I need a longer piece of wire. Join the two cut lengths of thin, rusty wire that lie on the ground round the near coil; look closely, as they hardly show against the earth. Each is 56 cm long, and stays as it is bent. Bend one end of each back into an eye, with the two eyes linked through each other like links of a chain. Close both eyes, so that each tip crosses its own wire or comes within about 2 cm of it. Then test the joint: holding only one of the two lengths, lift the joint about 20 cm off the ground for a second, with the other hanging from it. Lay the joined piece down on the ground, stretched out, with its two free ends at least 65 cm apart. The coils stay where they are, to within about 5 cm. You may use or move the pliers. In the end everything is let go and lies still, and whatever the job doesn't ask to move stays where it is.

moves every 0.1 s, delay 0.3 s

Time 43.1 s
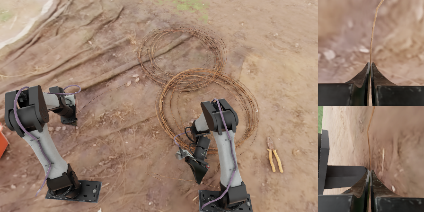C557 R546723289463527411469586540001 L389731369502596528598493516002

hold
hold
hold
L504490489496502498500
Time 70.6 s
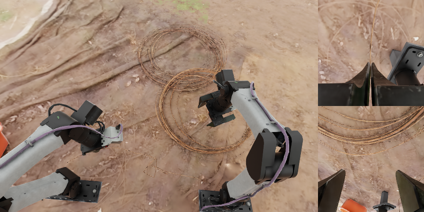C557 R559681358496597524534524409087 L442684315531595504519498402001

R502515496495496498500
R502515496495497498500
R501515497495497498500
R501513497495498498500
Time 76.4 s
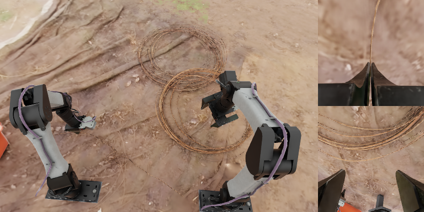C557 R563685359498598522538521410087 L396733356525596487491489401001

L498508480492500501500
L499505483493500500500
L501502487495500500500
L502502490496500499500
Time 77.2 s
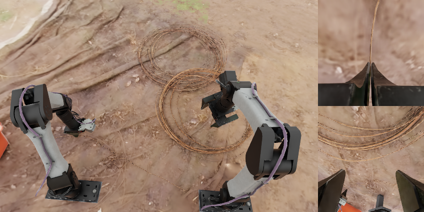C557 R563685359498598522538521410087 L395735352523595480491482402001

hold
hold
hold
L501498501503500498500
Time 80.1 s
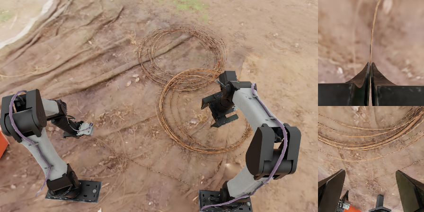C557 R563685359498598522538521410087 L399732350533594495490499400001

hold
L499500498
L500500498
L499487498
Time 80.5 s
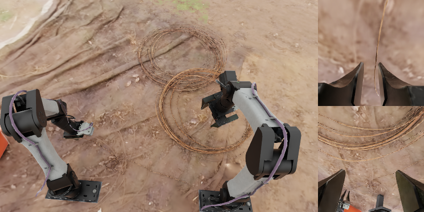C557 R563685359498598522538521410087 L399732350533594496490499400024

L499475499
L499456498498500500526
L500443495497500499526
L501435494496500499516
L502433490494500498500
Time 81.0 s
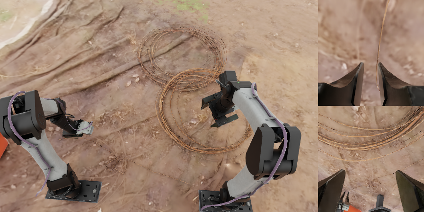C557 R563685359498598522538521410087 L398728351532595499490502401029

L504455486492499498500
L505478484491500497500
L505495482491500497500
L503499487492500498500
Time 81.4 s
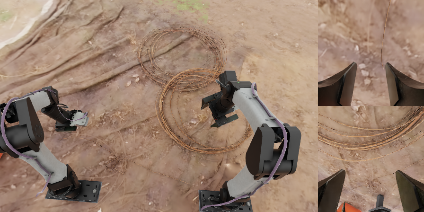C557 R563685359498598522538521410087 L397708354530595503490506401049

L502499492494500498500
L501499493495500499500
L500500496496500499500
L499501498
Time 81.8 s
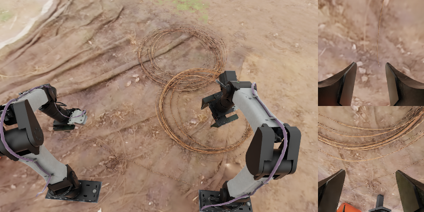C557 R563685359498598522538521410087 L398705351532595499490502401049

L499502499
L499503499
L499503499
L499502500
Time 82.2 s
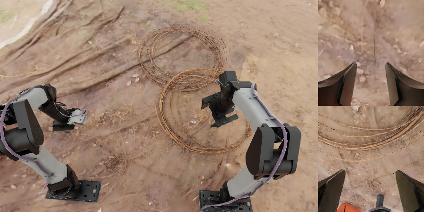C557 R563685359498598522538521410087 L399704350533594496490500400049

hold
hold
hold
hold
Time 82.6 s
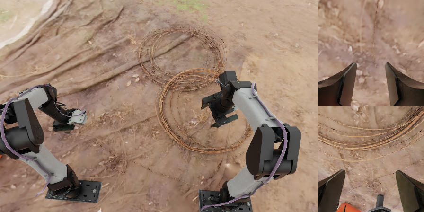C557 R563685359498598522538521410087 L399704350533594495490498401049

hold
hold
hold
hold
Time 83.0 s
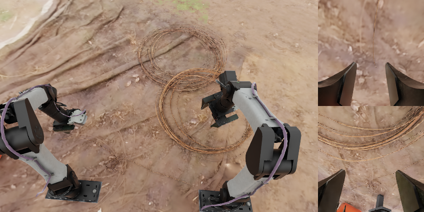C557 R563685359498598522538521410087 L399704350533594495490498401049

hold
hold
hold
hold
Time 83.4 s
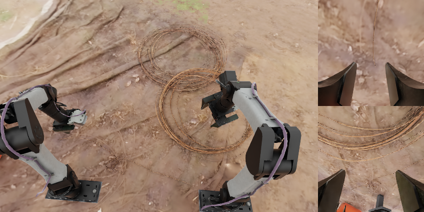C557 R563685359498598522538521410087 L399705350533594495490498401049

hold
hold
hold
hold
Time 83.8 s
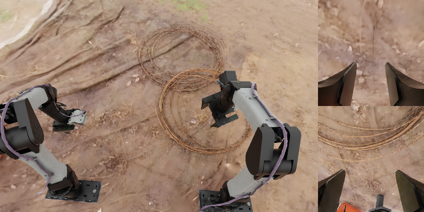C557 R563685359498598522538521410087 L399705350533594495490498401049

done
